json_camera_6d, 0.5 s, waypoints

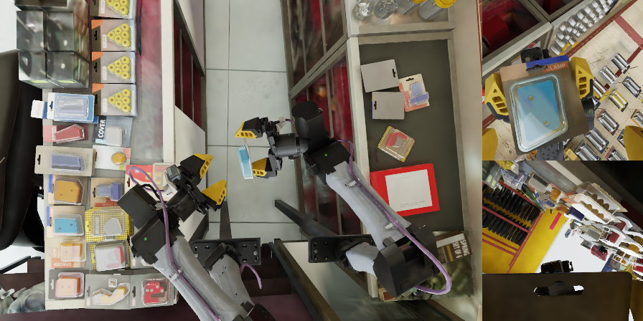R 9 -25 759, -95 11 31, 27 81 52, 91. L -61 27 696, 64 -67 37, -29 -66 -69, 84. Camera 974, 6 -1 -100
{"right": {"position": [0.009, -0.025, 0.759], "rotation": [0.189, -0.577, 0.795, 0.267, 0.809, 0.524], "gripper": 0.091}, "left": {"position": [-0.061, 0.027, 0.696], "rotation": [-0.713, -0.333, 0.616, -0.292, -0.658, -0.694], "gripper": 0.084}}

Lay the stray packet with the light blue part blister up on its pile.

{"right": {"position": [0.002, -0.028, 0.752], "rotation": [0.136, -0.598, 0.790, 0.271, 0.789, 0.551], "gripper": 0.079}, "left": {"position": [-0.056, 0.030, 0.694], "rotation": [-0.689, -0.333, 0.643, -0.317, -0.660, -0.681], "gripper": 0.083}}
